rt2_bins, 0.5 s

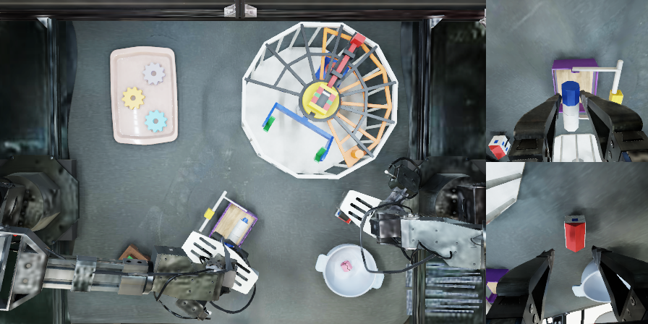R -23 -245 87, -2 11 -99, -53 -85 -8, 43. L -90 24 90, -1 -6 -100, 56 83 -6, 22. Camera 113 0 897, -3 -1 -100, 0 -100 1

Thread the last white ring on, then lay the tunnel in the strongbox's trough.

0 128 128 128 128 128 128 76 128 128 127 128 128 128 255
